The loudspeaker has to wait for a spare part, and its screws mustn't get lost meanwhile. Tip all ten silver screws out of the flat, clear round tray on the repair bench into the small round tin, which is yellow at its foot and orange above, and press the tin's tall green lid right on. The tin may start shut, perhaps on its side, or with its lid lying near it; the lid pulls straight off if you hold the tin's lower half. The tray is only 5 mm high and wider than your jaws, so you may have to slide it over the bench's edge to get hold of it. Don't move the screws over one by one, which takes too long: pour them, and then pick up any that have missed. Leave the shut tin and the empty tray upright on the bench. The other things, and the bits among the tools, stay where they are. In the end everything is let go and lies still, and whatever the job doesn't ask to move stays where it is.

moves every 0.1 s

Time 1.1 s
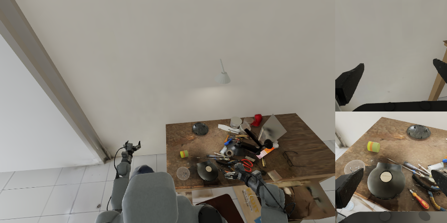C546 R591748357461557573588500547101e598720216 L420785435504527596600499496101e417780271

R492507502499497498500
R485513504497493497500
R470525508495487494490e527471520
R461534510493482492490e536463531
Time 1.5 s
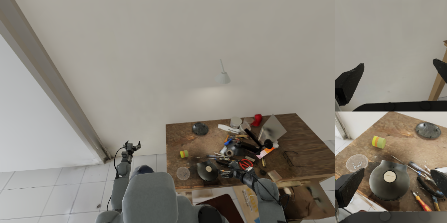C546 R583755360456562565581497558096e605714222 L420785435504527596600499496101e417780271

R455541508491480491485
R457541510491480490490
R457540510491481490486
R457539511492481491491
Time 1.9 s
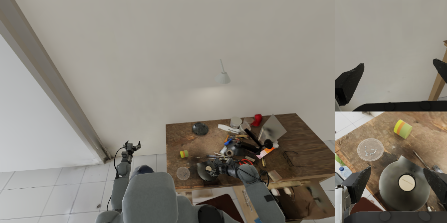C546 R565770365450576543561495579080e619704245 L420785435504527596600499496101e417780271

R458540510492480491487e524477576
R460540510492481490491e518477584
R464540509492481489486
R468539508492481488490
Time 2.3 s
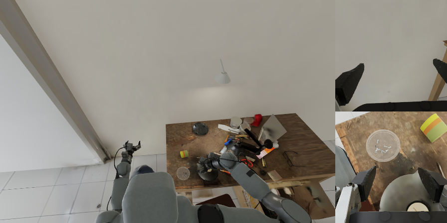C546 R548786369453586520535497594066e626697277 L420785435504527596600499496101e417780271

R475538507493483486490
R480537504494483485494
R487535502496483484493
R493534501497484484495
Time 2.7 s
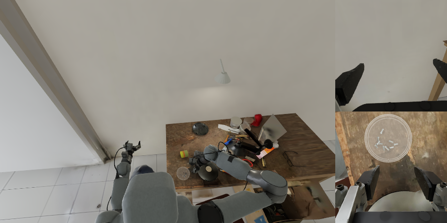C546 R541800372471596505510498599056e620694306 L420785435504527596600499496101e417780271

R495533500497487485493
R497533499497488486495e473494549
R499528498498493491500e480495533
R503522502500497496500
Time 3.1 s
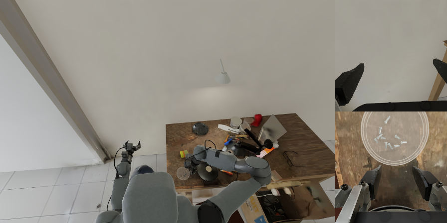C546 R539811372486599499496501600051e612693323 L420785435504527596600499496101e417780271

R503513501
R502506500
hold
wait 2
R502501500500500494500
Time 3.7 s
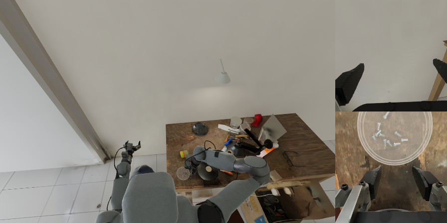C546 R540814372488599499496501600051e610692326 L420785435504527596600499496101e417780271

R504502500500500488500
R501501499501499486500
R502501499501500486500e436430552
R513499501501499483500e426433546
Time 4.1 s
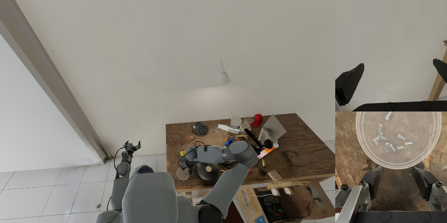C546 R539815371506600498497502600051e594678341 L420785435504527596600499496101e417780271

R514499503502499483500
R509502502501499490500
R505503501500499497500e473487509
R503504501e479488506
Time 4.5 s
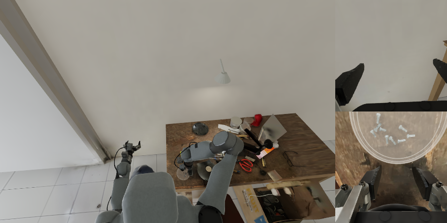C546 R541816371517599499497502600051e576667349 L420785435504527596600499496101e417780271

R503503502
R503503502
R503504502e482492504
R503504502e482492504
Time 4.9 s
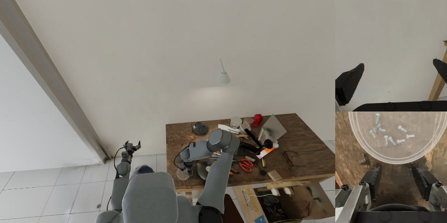C546 R541816371517598499497502600050e571663350 L420785435504527596600499496101e417780271

R500500500500500500500
hold
hold
hold
R498500501501499499500 L504499499499501501500
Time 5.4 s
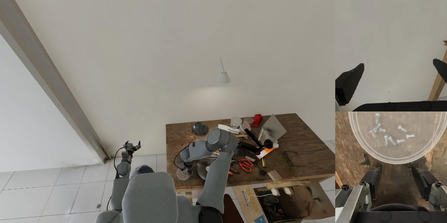C546 R541816371518598499497502600050e568662351 L420785435504527596600500496101e416780271

R496500501 L507499498498502501500
R490500498e476492504 L517495496497505502491e479495501
R486500498e469490505 L524493495496507503491e473493503
R500500500 L500500500500500500500
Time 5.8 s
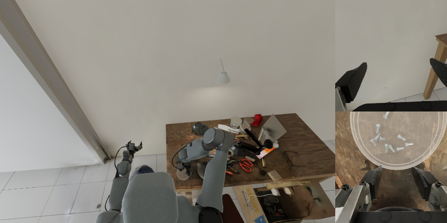C546 R539816371518598500497501600050e563661352 L425784434509531595600501490093e411779271

R500500500500500500500 L500500500500500500505
R504502498 L501505497498501501506
R503501499 L504498499500501501505
R503500499
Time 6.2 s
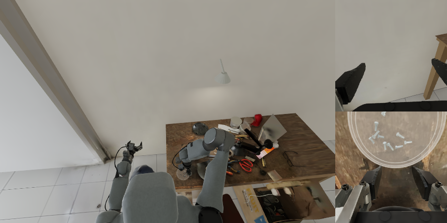C546 R539816372518598500497501600050e564661352 L425785434509532594600502490098e410779271

R502500498
R502500498
R501500499
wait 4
R498499498500500500536 L504500499499501500480
R496499497499500500536 L508499498498503501480
